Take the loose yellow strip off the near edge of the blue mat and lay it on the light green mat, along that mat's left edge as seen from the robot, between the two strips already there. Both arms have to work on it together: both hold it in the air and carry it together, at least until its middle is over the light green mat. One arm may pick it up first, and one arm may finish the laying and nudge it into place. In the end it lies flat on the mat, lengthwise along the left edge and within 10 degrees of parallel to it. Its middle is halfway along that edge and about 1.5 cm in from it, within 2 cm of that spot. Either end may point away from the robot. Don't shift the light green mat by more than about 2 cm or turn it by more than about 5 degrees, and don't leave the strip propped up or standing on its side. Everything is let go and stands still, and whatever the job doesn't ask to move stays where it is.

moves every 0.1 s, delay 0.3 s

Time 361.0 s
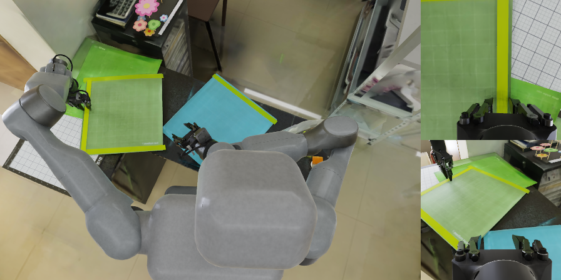C572 R472770352449568553572500569059e600716324 L371798384501600501400501496031e398663321

L500469499
L501464501
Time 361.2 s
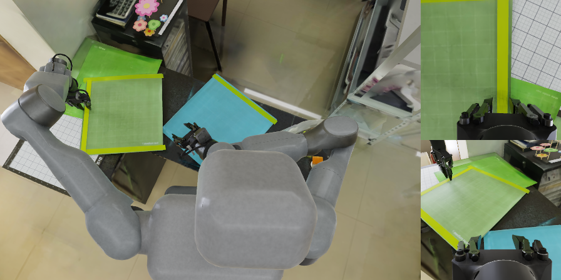C572 R472770352449568553572500569059e600716324 L371796384501600501400501496031e398662320

L501464500
L501478499
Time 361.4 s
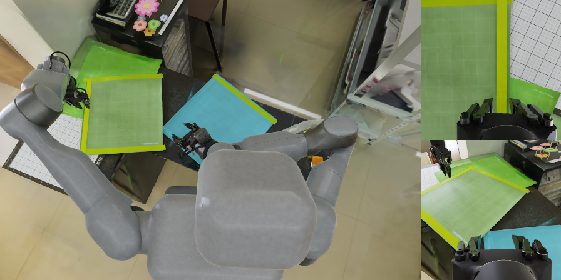C572 R472770352449568553572500569059e600716324 L371790384501600501400501496031e397658319

L501493500
L501501497
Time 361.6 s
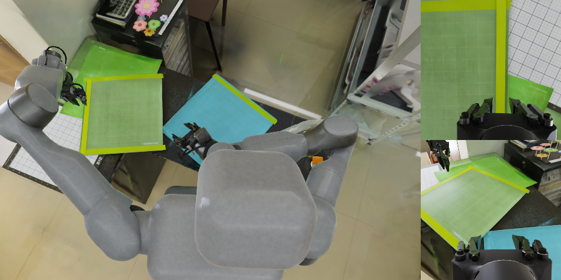C572 R472770352449568553572500569059e600716324 L371783384501600501400501496031e397654316

L501501498
hold
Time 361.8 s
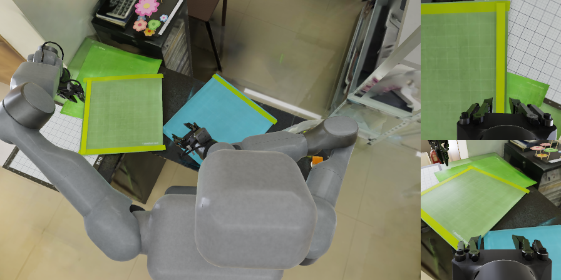C572 R472770352449568553572500569059e600716324 L371780384501600501400501496031e397652316

hold
hold
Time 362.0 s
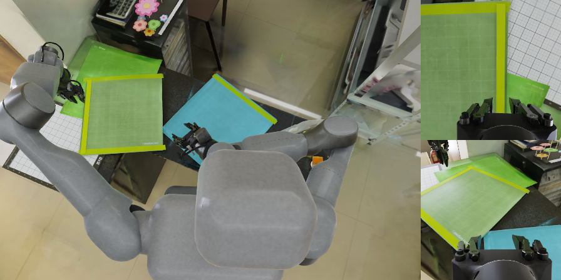C572 R472770352449568553572500569059e600716324 L371781384501600501400501496031e397652316

hold
hold
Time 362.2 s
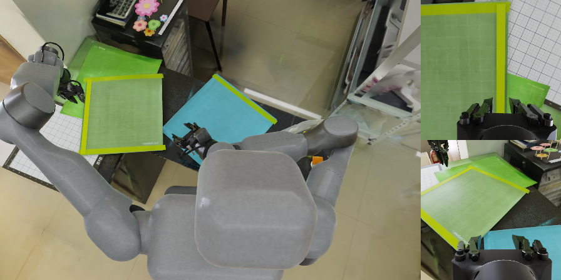C572 R472770352449568553572500569059e600716324 L371781384501600501400501496031e397652316

hold
hold
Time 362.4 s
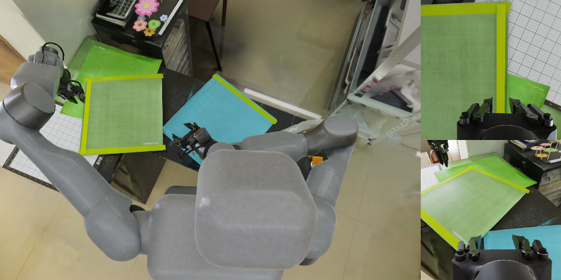C572 R472770352449568553572500569059e600716324 L371781384501600501400501496031e397652316

hold
hold
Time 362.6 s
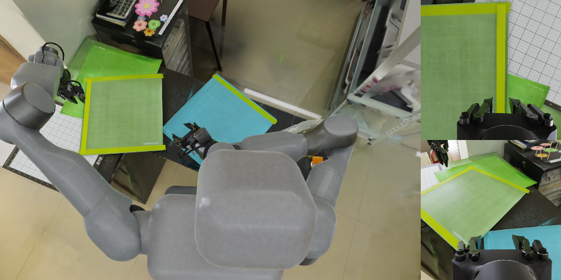C572 R472770352449568553572500569059e600716324 L371781384501600501400501496031e397652316

hold
hold
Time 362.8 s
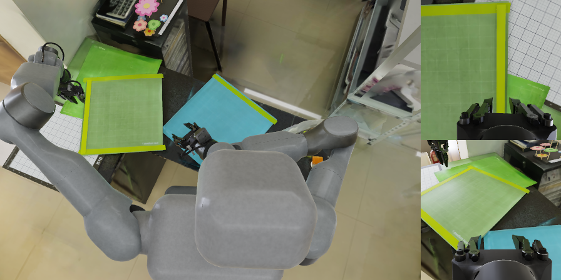C572 R472770352449568553572500569059e600716324 L371781384501600501400501496031e397652316

hold
hold
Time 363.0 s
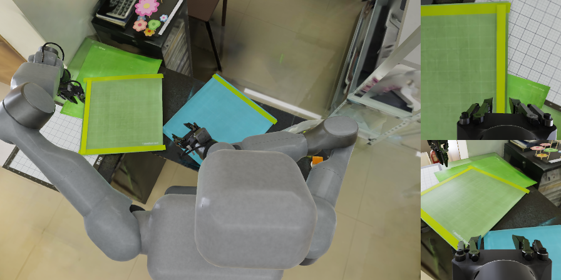C572 R472770352449568553572500569059e600716324 L371781384501600501400501496031e397652316

done
